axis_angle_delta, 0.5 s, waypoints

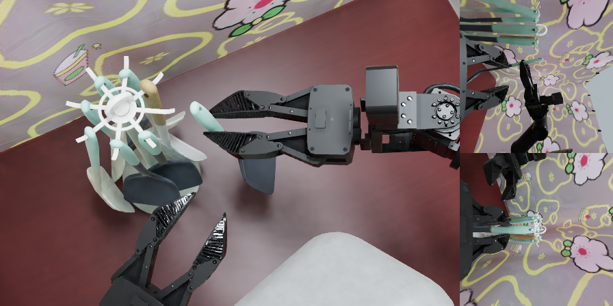R 344 -42 360, 47 84 -26, 87 -49 0, 18. L 259 9 334, 52 -84 14, -86 -52 3, 40. Camera 175 15 1017, 19 -9 -98, -42 -91 0

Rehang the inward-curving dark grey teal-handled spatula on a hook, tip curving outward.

right position: 0.0 0.0 0.0; rotation: 0.16 -0.33 -0.93 0.1; gripper: 0.0
left position: 3.4 10.8 -3.4; rotation: 0.26 0.16 0.95 26.9; gripper: 4.1
